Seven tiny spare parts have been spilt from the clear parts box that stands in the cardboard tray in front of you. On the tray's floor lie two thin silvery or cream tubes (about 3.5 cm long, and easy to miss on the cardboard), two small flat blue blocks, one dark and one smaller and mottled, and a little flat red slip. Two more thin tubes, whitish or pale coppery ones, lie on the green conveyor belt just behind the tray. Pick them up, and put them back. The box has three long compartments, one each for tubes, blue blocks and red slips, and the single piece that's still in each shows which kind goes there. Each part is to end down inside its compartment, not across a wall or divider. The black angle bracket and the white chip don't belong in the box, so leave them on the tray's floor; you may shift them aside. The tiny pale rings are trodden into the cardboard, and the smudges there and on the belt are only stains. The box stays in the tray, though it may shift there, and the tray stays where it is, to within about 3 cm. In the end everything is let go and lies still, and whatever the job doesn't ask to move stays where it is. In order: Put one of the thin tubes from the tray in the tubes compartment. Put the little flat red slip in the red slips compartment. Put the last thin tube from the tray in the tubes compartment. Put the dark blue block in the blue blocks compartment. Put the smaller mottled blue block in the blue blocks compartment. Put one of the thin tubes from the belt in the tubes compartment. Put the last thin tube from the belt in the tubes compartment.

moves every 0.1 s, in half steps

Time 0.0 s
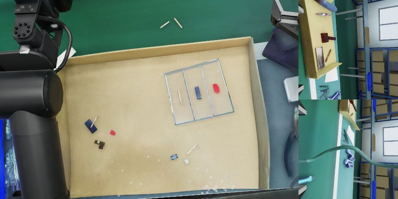C577 R549682338475527593597501525107e577647204 L432654352502528596600502498107e434650215

L514506477492504503500
L528512454483508506500
L545516426475514512500
L557520409469518513500e451488463
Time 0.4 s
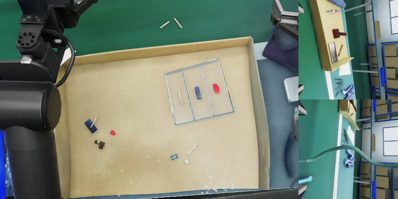C577 R549682338475527593597501525107e577647204 L438658340506542590599506491107e431649211

L561518403469520513487e453486471
L559520403468520515487
L561520403469520513470
L561518403469520513477
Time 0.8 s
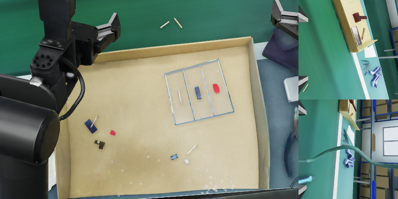C577 R549682338475527593597501525107e577647204 L450663320512564576596512475082e424647208

L559518405468518515465
L559512407471518513476
L531506449481512508485
L529512430473512511475e426460559
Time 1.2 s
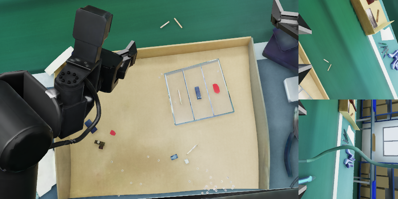C577 R549682338475527593597501525107e577647204 L460666306515576564592513464049e418644213

L541516403464516517478e427454569
L558522377456522520480e422444577
L564526359450526521491e419432589
L561534347443526527495e407402614
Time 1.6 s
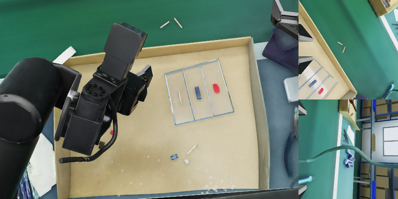C577 R549682338475527593597501525107e577647204 L472668291517586548587510451026e408637224

L553542344443526529500e419384635
L542546351447524531500e450384642
L539542361451524531500e492402642
L538536375457524528500e526424629
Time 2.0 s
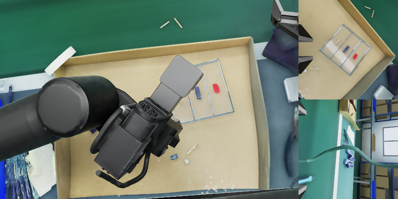C577 R549682338475527593597501525107e577647204 L484674266509598515577503437026e402621246

L536532395466522523500e548450607
L524520436481516514500
L518512460487510509500
L510506481494504503500e518490524
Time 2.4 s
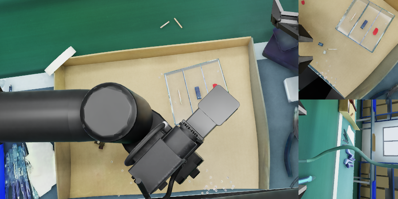C577 R549682338475527593597501525107e577647204 L489678253501600500571500429026e409616259

L502502496e505488515
L498500504
hold
hold
L496532500
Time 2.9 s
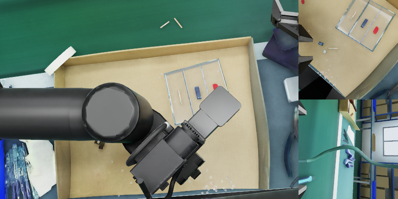C577 R549682338475527593597501525107e577647204 L489679253501600501570500429026e410615260

L492564497
L489596493498502504491e509514495
L491610493496502504491e514518497
L490586497498502502494
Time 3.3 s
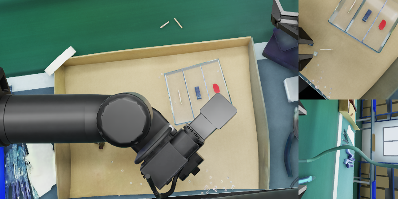C577 R549682338475527593597501525107e577647204 L488697253501600500570500428018e411618259

L493560493
L498530496
L500510496
hold
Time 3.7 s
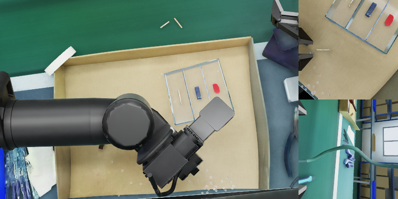C577 R549682338475527593597501525107e577647204 L488703252500600500570499428017e413621258

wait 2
L508516505
L517532514
L515538513
L511538511
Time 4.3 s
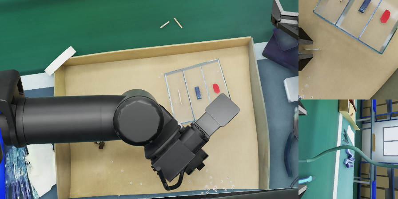C577 R549682338475527593597501525107e577647204 L491709255501600500570499428017e416623258

L506526505
L500514500
L500508498
L500506498
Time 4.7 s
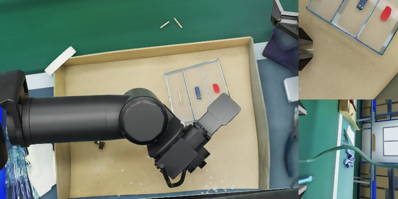C577 R549682338475527593597501525107e577647204 L491711255500600500569499428017e417624258

L500504498
L500504498
L500504498
L500504498
L500504498
L500504498
hold
L500504498
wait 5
L500500498
L500498498
L500498498500498502493
L500500498500498502493
L500502498500500500486
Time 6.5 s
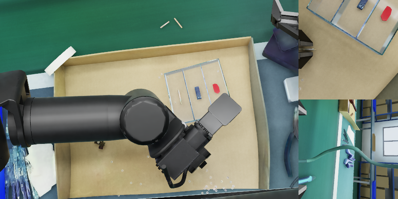C577 R549682338475527593597501525107e577647204 L491711255500600500570500428008e418624259

L500502500500500500489
hold
L500500498
L500494498
